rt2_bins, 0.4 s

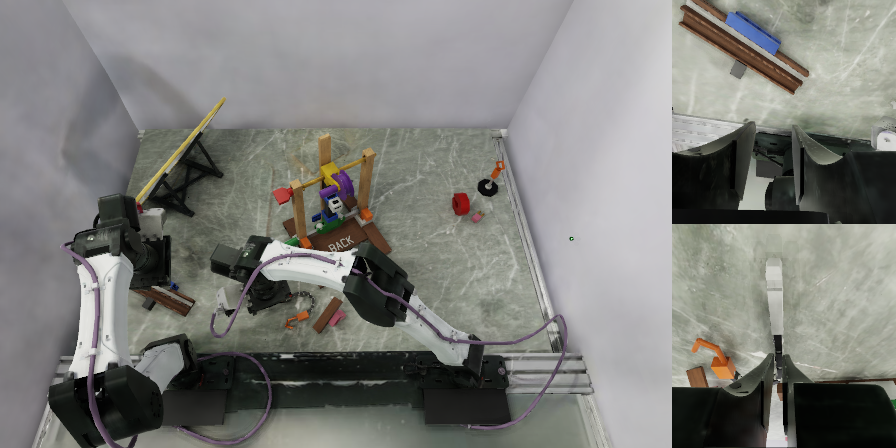R 173 100 26, 0 1 -100, 92 39 0, 8. L 162 358 148, 30 9 -95, 11 -99 -6, 35. Camera -180 -11 963, 51 -2 -86, -1 -100 1

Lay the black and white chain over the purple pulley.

0 128 128 124 128 128 128 255 128 128 128 128 128 128 148
